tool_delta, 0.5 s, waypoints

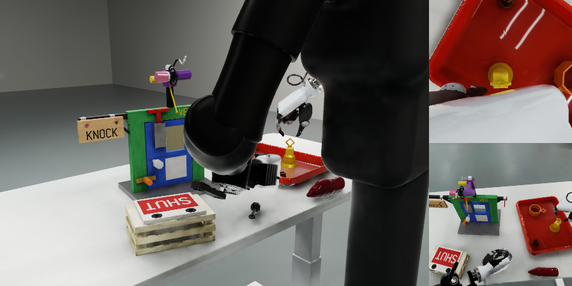R 239 290 1207, -4 99 -17, -97 0 23, 37, tips -29 102 192, -36 168 215, -42 112 160, -63 117 152, -84 123 145. L 82 340 918, -45 51 73, 88 15 44, 13, tips 23 124 188, 24 175 198, 32 129 148, 54 134 141, 75 138 136. Camera 391, 0 25 97, 100 0 0

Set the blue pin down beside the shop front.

R500500499500500500506t500501500i500500500 L548510507509553554487
